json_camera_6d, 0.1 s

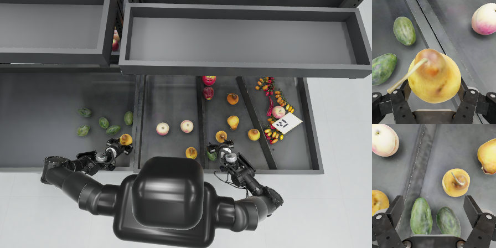R 185 107 1293, -13 -28 95, 97 -23 7, 87. L -366 109 1315, 21 -28 94, 91 41 -8, 72. Camera 1406, 2 -31 -95
{"right": {"position": [0.185, 0.107, 1.293], "rotation": [-0.196, -0.933, -0.303, 0.972, -0.226, 0.067], "gripper": 0.087}, "left": {"position": [-0.366, 0.109, 1.315], "rotation": [0.359, -0.868, -0.343, 0.909, 0.408, -0.082], "gripper": 0.072}}

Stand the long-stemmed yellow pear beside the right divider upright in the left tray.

{"right": {"position": [0.216, 0.108, 1.313], "rotation": [-0.007, -0.967, -0.256, 1.000, -0.012, 0.017], "gripper": 0.087}, "left": {"position": [-0.423, 0.111, 1.338], "rotation": [0.200, -0.929, -0.312, 0.973, 0.225, -0.044], "gripper": 0.031}}
